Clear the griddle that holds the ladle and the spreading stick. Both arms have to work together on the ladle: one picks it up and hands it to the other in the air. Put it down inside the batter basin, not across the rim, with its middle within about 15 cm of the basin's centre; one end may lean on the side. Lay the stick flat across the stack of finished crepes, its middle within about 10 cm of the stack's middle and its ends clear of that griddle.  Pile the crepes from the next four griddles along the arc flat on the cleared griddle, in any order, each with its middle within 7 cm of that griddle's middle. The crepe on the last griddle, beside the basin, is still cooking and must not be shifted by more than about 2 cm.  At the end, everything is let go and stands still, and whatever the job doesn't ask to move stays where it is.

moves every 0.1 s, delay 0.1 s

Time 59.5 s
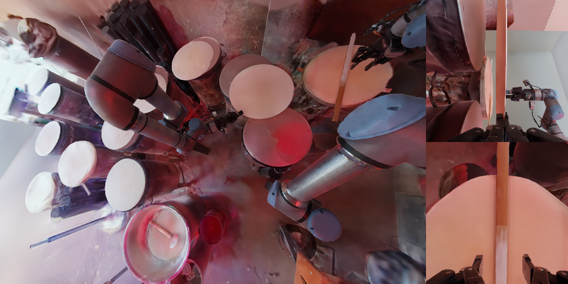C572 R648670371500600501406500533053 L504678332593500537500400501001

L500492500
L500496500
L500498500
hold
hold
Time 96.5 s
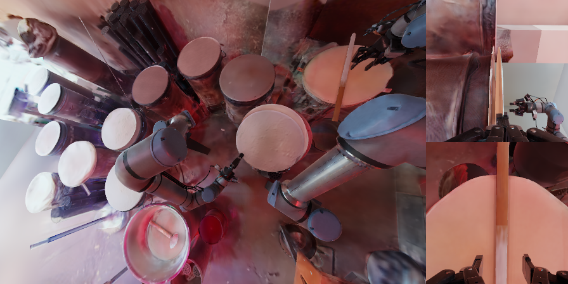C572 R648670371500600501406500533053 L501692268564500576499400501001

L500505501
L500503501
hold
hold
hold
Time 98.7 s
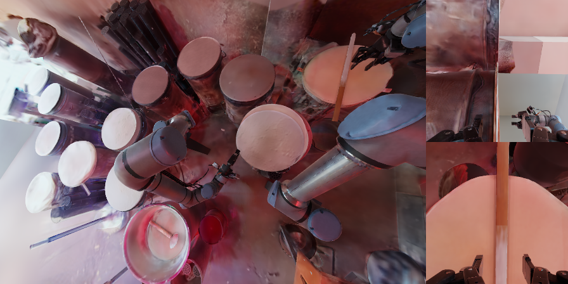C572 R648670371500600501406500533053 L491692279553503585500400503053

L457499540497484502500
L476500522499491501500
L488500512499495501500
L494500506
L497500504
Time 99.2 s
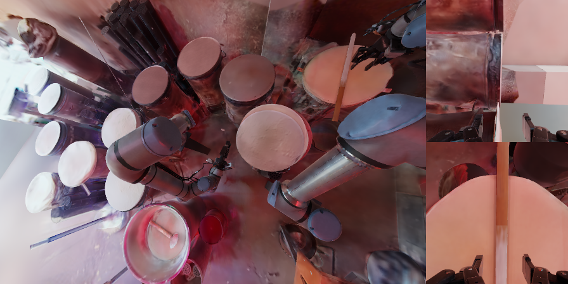C572 R648670371500600501406500533053 L480692289541506591501400506053

L499500502
hold
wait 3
L498497511500497501500
L488491540497486503500
L471484574493473506500
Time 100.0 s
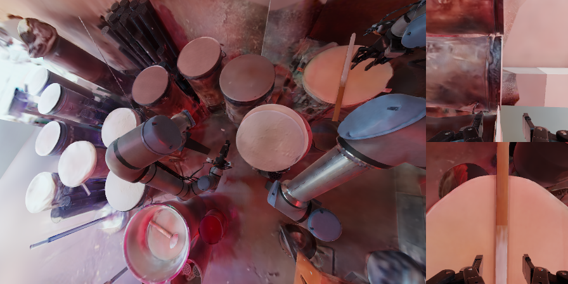C572 R648670371500600501406500533053 L480691291538506592502400506053

L453480601488461509500
L441480608485457510500
L443484592486462509500
L456490564489473507500
L471494538493483504500
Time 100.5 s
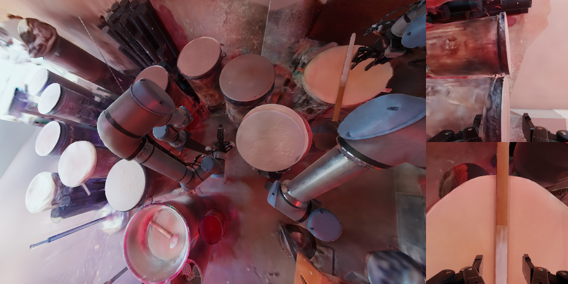C572 R648670371500600501406500533053 L466686319500520598506402519053

L484497520496491502500
L492499509498496501500
L496500504
L498500502
hold
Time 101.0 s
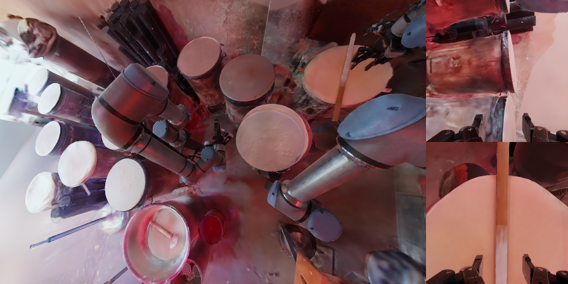C572 R648670371500600501406500533053 L462685324493523597506403523053

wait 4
L500500502
L499500511499497500500
L497499524498493500500
L494499542497488500500
L489498559495484500500
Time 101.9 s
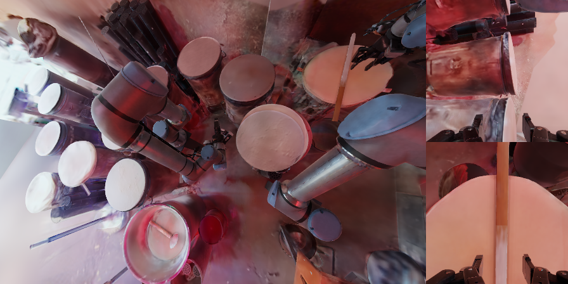C572 R648670371500600501406500533053 L462685328489524597505403525053

L481497576494480499500
L472496590493476499500
L460494601492472498500
L447493609492469497500
L432492613492467495500
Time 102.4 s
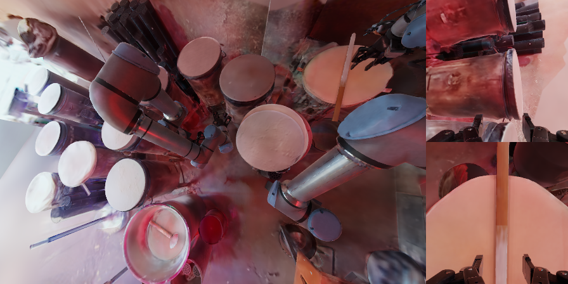C572 R648670371500600501406500533053 L454684353467531589497405532053

L443493587494474496500
L432492586495474495500
L420491584495472495500
L403489586496470494500
L419491566497476495500
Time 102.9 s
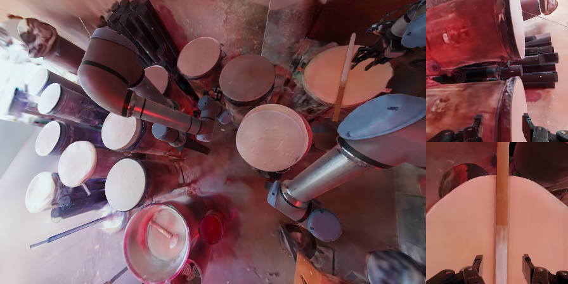C572 R648670371500600501406500533053 L434682381444538573483408535053

L408490562497474495500
L400490555498474495500
L388488552499472494500
L381487545499471494500
L381487536500472495500
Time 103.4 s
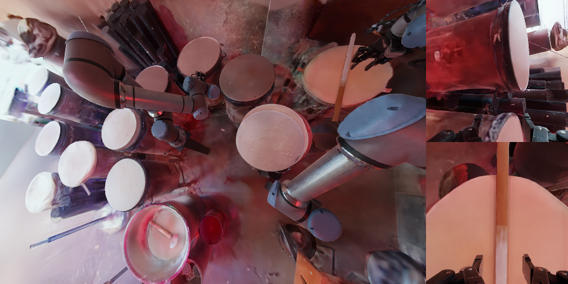C572 R648670371500600501406500533053 L404678400428544554468410530053

L388488525501475495500
L401489516501478496500
L419491509501482497500
L440493504501487498500
L462495502501492499500
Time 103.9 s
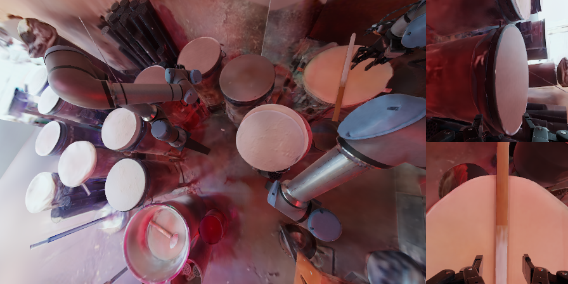C572 R648670371500600501406500533053 L374675406419547536458412520053

L478497501500495500500
L489499500
L495499500
L498500500
L499500501
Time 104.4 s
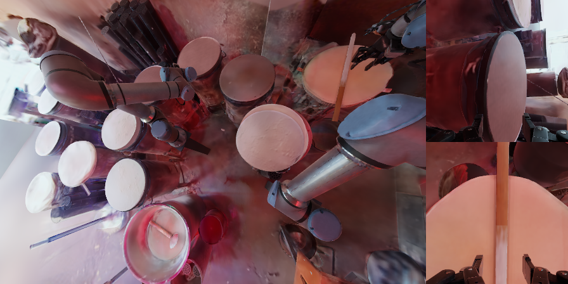C572 R648670371500600501406500533053 L369675406418547533457412519053

hold
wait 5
L498500500501500499500
L492502502501497497500
L482504504502493495500
L469506506503487492500
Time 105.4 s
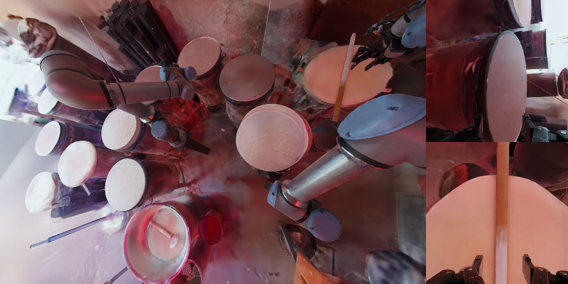C572 R648670371500600501406500533053 L368675407418548532456412518053

L456509509504482490500
L443511511506477487500
L429512512508473485500
L415511512510470484500
L402510510513467483500
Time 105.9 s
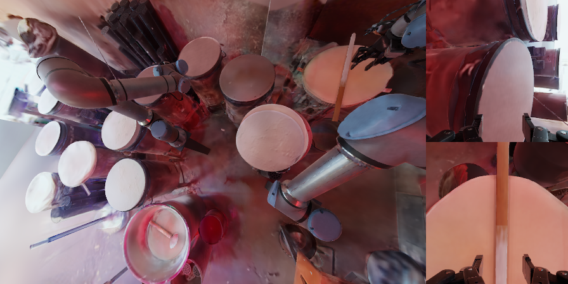C572 R648670371500600501406500533053 L352678410419556517443418501053

L390508506515466484500
L380505500518465485500
L371502492520464486500
L399501491516473490500
L395498483517473492500
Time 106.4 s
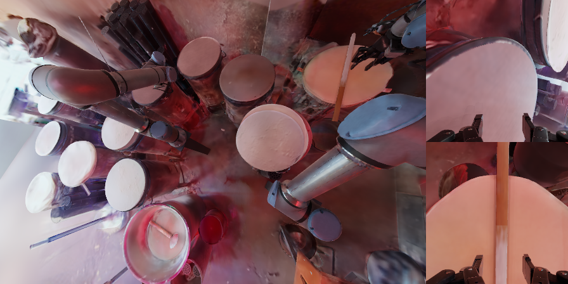C572 R648670371500600501406500533053 L318680411427568500436431466053

L391495475517474494500
L382493465519472495500
L377490456519472497500
L405492463515479498500
L410490458514480500500
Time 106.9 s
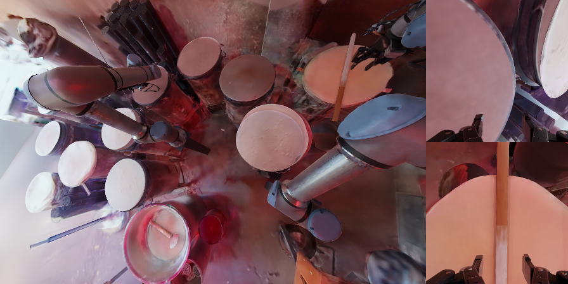C572 R648670371500600501406500533053 L284678403432573493446443438053

L418490456513482501500
L423490454512483502500
L432490457511485502500
L448492465508489502500
L466495476505493501500
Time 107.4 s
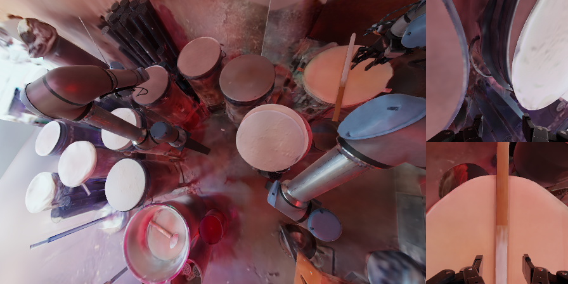C572 R648670371500600501406500533053 L261675390432573490459451423053

L481497486503496500500
L491499493
L496500497
L498500499
hold
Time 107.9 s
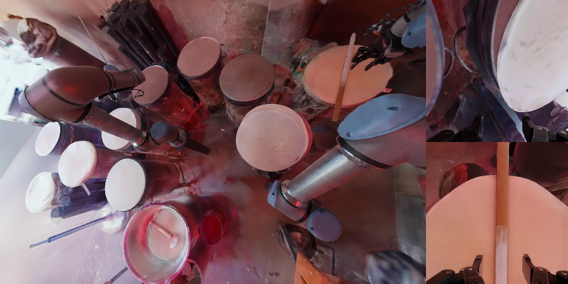C572 R648670371500600501406500533053 L257674387432573490462453420053

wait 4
L497502498501499500500
L486507494504497499500
L470514487509494497500
L450521478515491496500
L430526467520489495500
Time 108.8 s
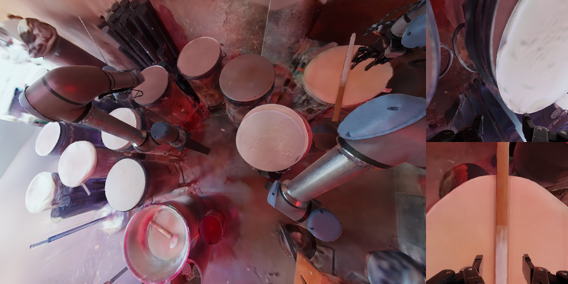C572 R648670371500600501406500533053 L252676385434574491464458417053

L413529454525488496500
L401529440528488499500
L394527426529489503500
L418519439522492504500
L420515430521493506500
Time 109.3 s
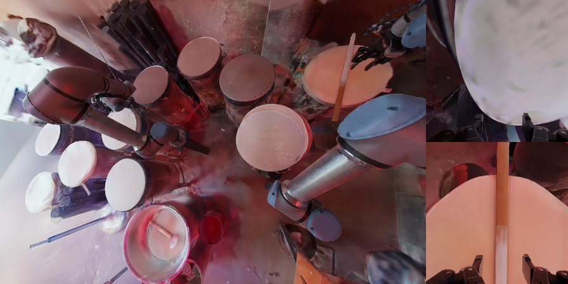C572 R648670371500600501406500533053 L225685370436577504474483405053

L426511424520493509500
L430509419519494510500
L439506421516495511500
L454504435512496509500
L471502455507497507500
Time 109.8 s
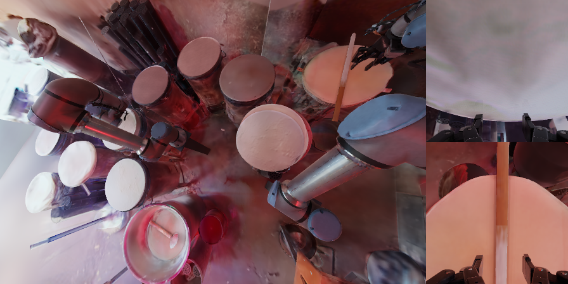C572 R648670371500600501406500533053 L204688348429569514481499402053

L483501473504498504500
L492501486502499502500
L496500493
L498500497
hold
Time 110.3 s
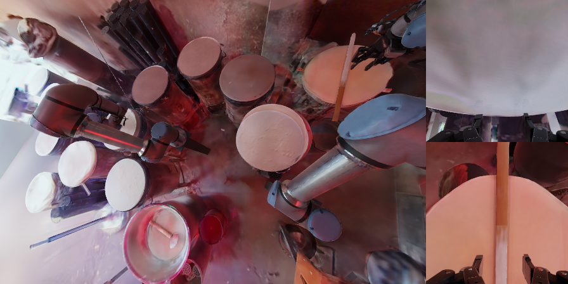C572 R648670371500600501406500533053 L200688341426566515482502402053

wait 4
L501501500
L501502500
L501503500
L501504500
L501505500
L500505500
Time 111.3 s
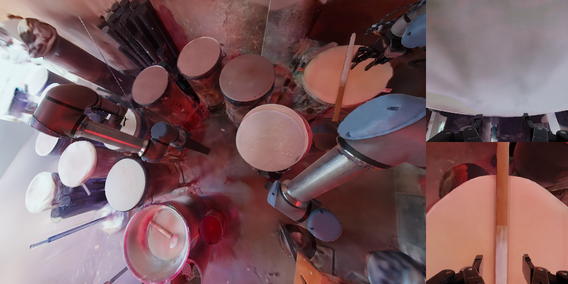C572 R648670371500600501406500533053 L200689341426566515482502402053

L500504500
L500504500
L500504500
L500504500
L500504500
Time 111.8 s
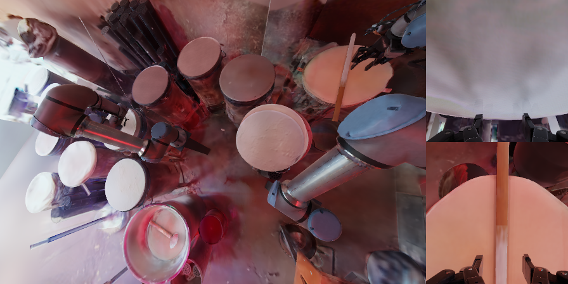C572 R648670371500600501406500533053 L200690341426566515482502402053

L500504500
L500503500
L500503500
L500503500
L500503500
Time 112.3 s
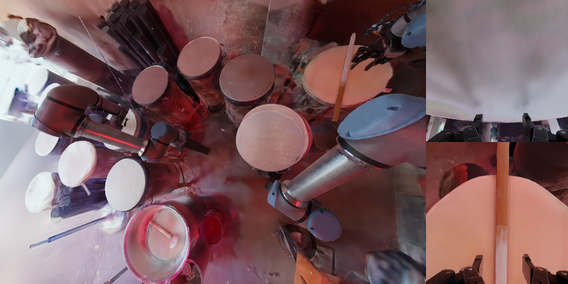C572 R648670371500600501406500533053 L200691341426566515482502402053

L500503500
L500503500
L500503500
L500503500
L500503500
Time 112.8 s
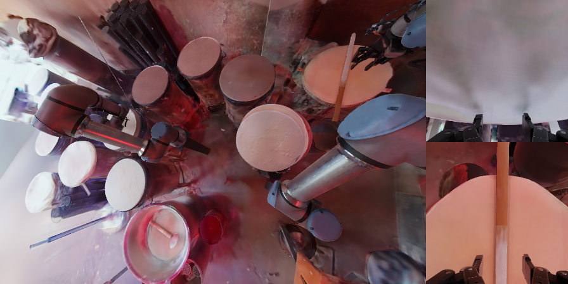C572 R648670371500600501406500533053 L200692341426566515482502402053

L500502500
L501502500
L500502500
L501503500
L501503500
L501503500
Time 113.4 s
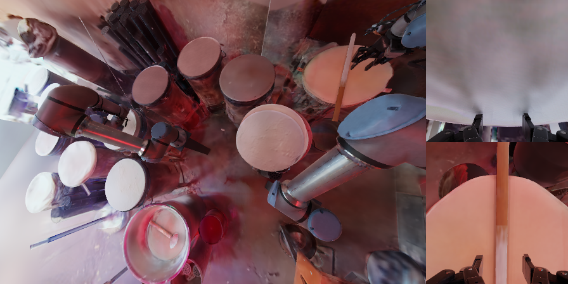C572 R648670371500600501406500533053 L200693341426566515482502402053

L500503500
L500503500
L500503500
L500500500
hold
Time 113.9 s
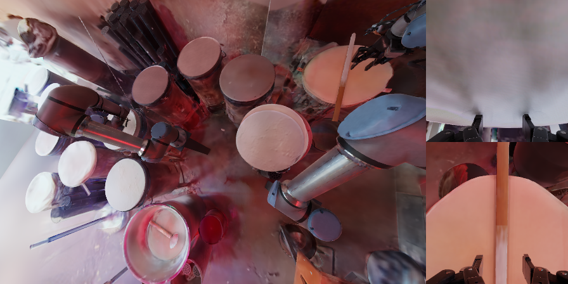C572 R648670371500600501406500533053 L200693341426566515482502402053

L501499500
L501498500
L501497500
L501496500
L500496500
L500496500
L500496500
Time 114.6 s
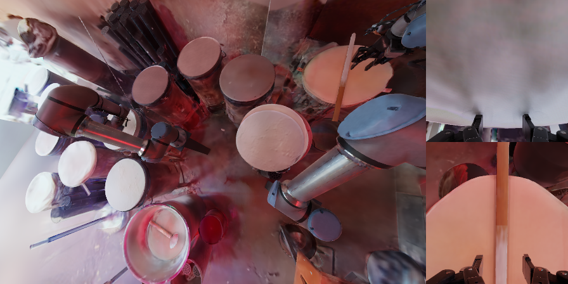C572 R648670371500600501406500533053 L200693341427566515482502402053

L500496500
L500491501
L500482501
L500478501
L500481500
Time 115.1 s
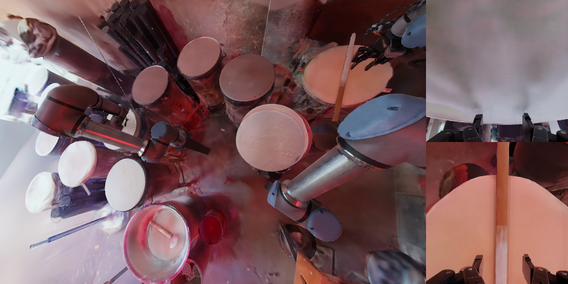C572 R648670371500600501406500533053 L200690341427566515482502402053

L500486500
L500491500
L499495500
L499497500
hold
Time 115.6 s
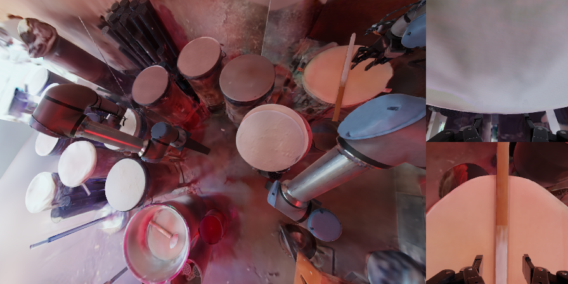C572 R648670371500600501406500533053 L200687341427566515482502402053

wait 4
L499502500
L496504502499500498500
L491507504499500496500
L485511506498501492500
L479515508497501489500
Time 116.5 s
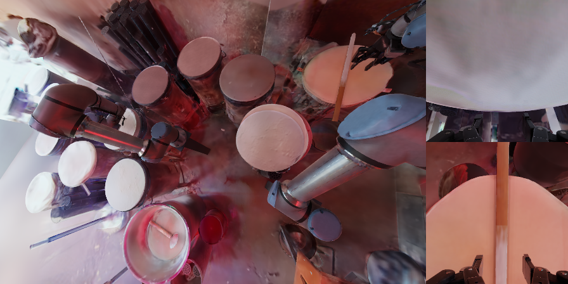C572 R648670371500600501406500533053 L198687341428567515482502402053

L474517510496501486500
L471518511496501484500
L470518511495501481500
L470516510495501479500
L471514508495501478500
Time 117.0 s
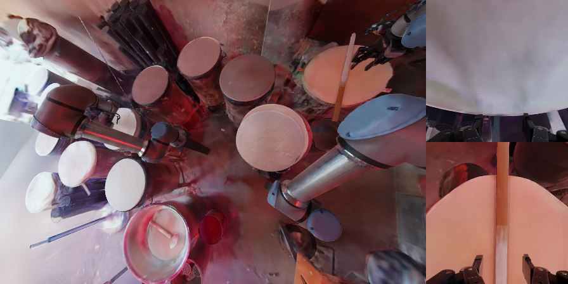C572 R648670371500600501406500533053 L190692345439579512481501402053

L474511506495501477500
L478507504495500476500
L482503502495500476500
L487499500496500476500
L491496498496500476500
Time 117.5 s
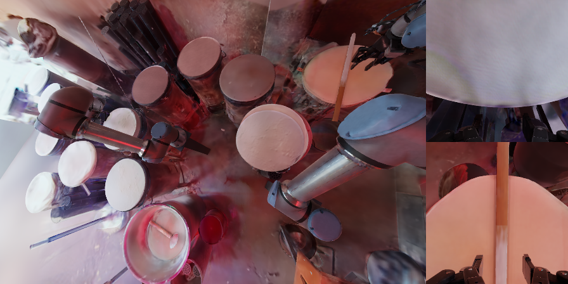C572 R648670371500600501406500533053 L182694346460591508481500402053

L496493497497499477500
L499491496497499479500
L502490495497499481500
L504490495498499484500
L504491496498499487500
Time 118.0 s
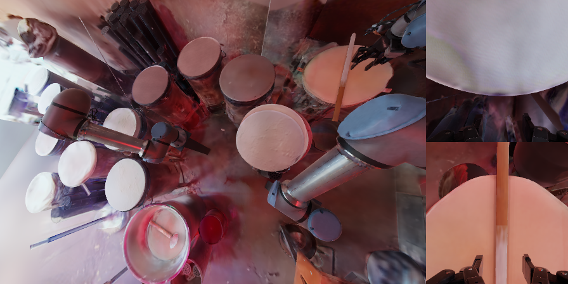C572 R648670371500600501406500533053 L181691345481598505482501402053

L504494497499500491500
L503497498499500494500
L502499499500500496500
hold
hold
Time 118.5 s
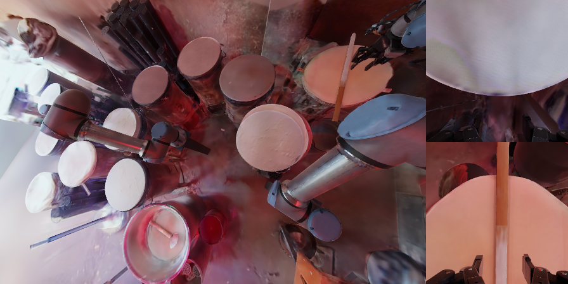C572 R648670371500600501406500533053 L182689344488599504482501402053

L501502500
L501502500
hold
hold
L500506500
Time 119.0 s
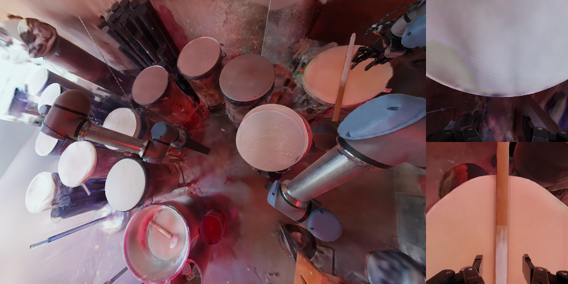C572 R648670371500600501406500533053 L182690344489599504482502402053

L500512500
L500518500
L500522500
L500524500
L500521500
L500519500
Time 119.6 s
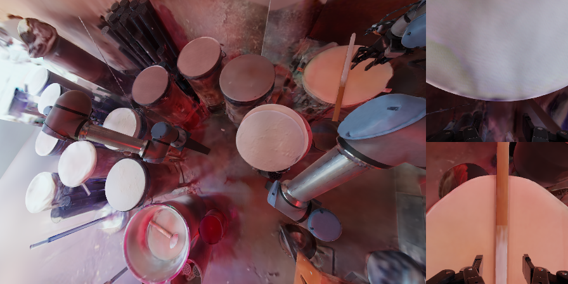C572 R648670371500600501406500533053 L182695344489599504482502402053

L500516500
L506511498500500502500
L512507497
L517504496500500504500
L520498496501500505500
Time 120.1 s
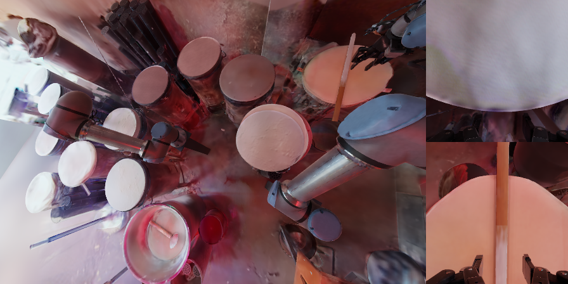C572 R648670371500600501406500533053 L184700344489599504482502402053

L520497497501500506500
L517495498502500512500
L514494498503500519500
L512491499504499525500
L511489499505499529500
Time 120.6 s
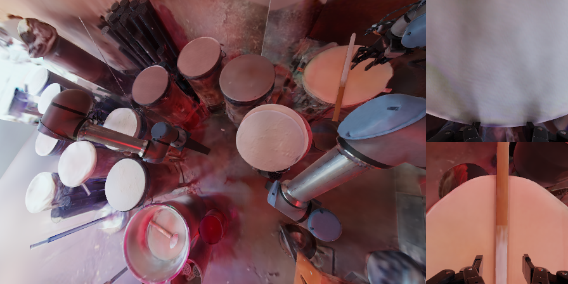C572 R648670371500600501406500533053 L189700343477597506482502402053

L511486498506499531500
L511485498506499532500
L511485498507500533500
L511485498507500533500
L512487498506500532500
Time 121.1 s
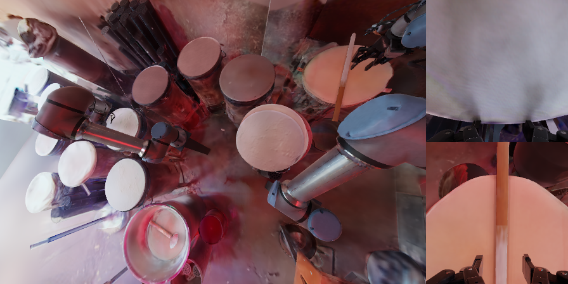C572 R648670371500600501406500533053 L191697342447584511482502402053

L513488498506500531500
L513492498504500523500
L513496498503500516500
L513497498502500509500
L511499498501500505500
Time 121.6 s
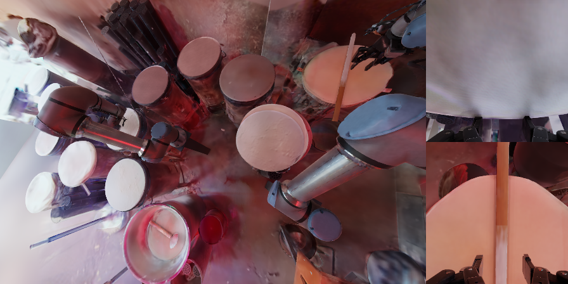C572 R648670371500600501406500533053 L195694342428567515481502402053

L511500498
L510500498
L511500498
L511500498
L512500498
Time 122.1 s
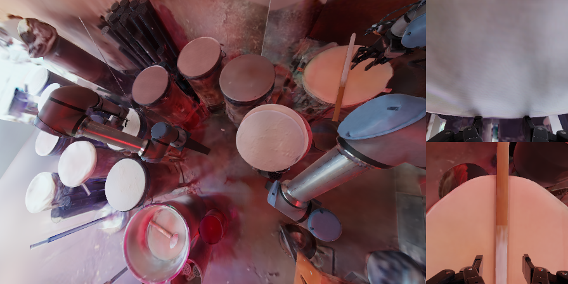C572 R648670371500600501406500533053 L197694341426565516481502402053

L512501498
L512501498
L512501498
L512502498
L512501498
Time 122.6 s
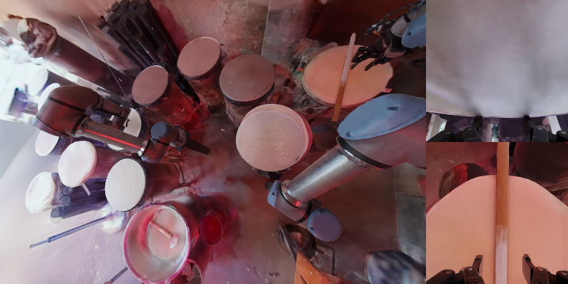C572 R648670371500600501406500533053 L200694341426565516481502402053

L512501498
L513501498
L513501498
L513502498
L512502498
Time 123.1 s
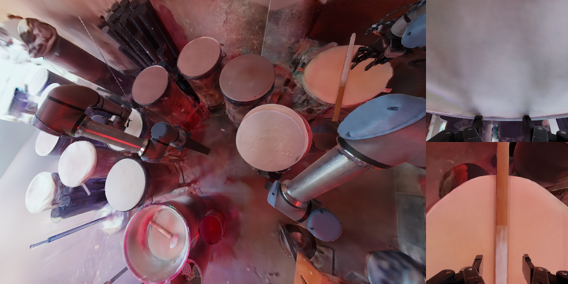C572 R648670371500600501406500533053 L204694340426565516481502402053

L512502498
L512502498
L512502498
L513501498
L513501498
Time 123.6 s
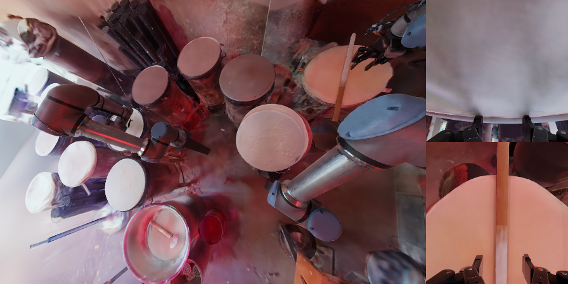C572 R648670371500600501406500533053 L206694340426565516481502402053

L513502498
L513502498
L512502498
L512502497
L512502497
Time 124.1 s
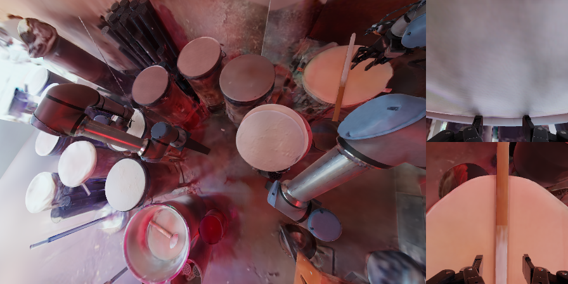C572 R648670371500600501406500533053 L210694339426565516481502402053

L513502497
L510479498
L508457499
L505457499
L502462500
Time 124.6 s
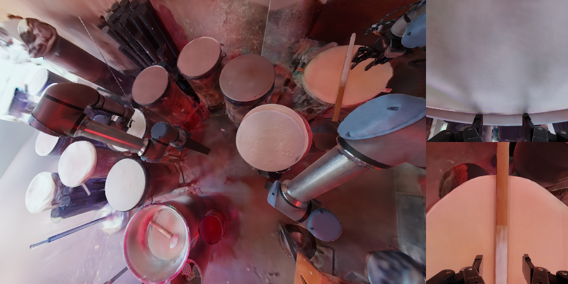C572 R648670371500600501406500533053 L212689338427566515481502402053

L502476500
L501487500
L501492500
L501496500
hold
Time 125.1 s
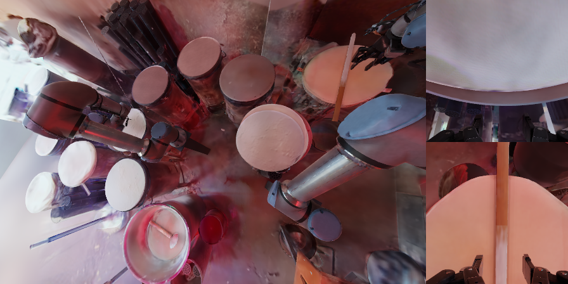C572 R648670371500600501406500533053 L213683338426566515481502402053

hold
hold
hold
hold
hold
L499502500
